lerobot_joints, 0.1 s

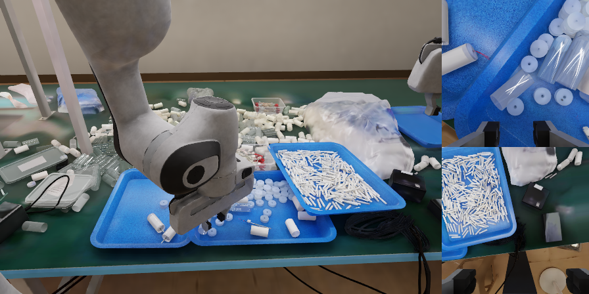R joints 1 -38 0 -159 0 120 46, 324 -391 302, -3 0 -100, 0 -100 0, 78. L joints -77 18 18 -151 -20 168 -39, 247 63 53, 2 1 -100, 70 -71 1, 29. Camera -168 14 498, 85 7 -52, 8 -100 0
{"right_j1.pos": 1.1, "right_j2.pos": -37.9, "right_j3.pos": 0.4, "right_j4.pos": -159.2, "right_j5.pos": 0.2, "right_j6.pos": 119.6, "right_j7.pos": 46.0, "right_grip.pos": 100, "left_j1.pos": -76.7, "left_j2.pos": 18.4, "left_j3.pos": 17.8, "left_j4.pos": -150.9, "left_j5.pos": -20.0, "left_j6.pos": 167.7, "left_j7.pos": -39.4, "left_grip.pos": 37}

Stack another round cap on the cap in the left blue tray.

{"right_j1.pos": 1.1, "right_j2.pos": -37.9, "right_j3.pos": 0.4, "right_j4.pos": -159.2, "right_j5.pos": 0.2, "right_j6.pos": 119.6, "right_j7.pos": 46.0, "right_grip.pos": 100, "left_j1.pos": -76.5, "left_j2.pos": 18.2, "left_j3.pos": 17.6, "left_j4.pos": -151.3, "left_j5.pos": -20.1, "left_j6.pos": 167.8, "left_j7.pos": -39.1, "left_grip.pos": 41}
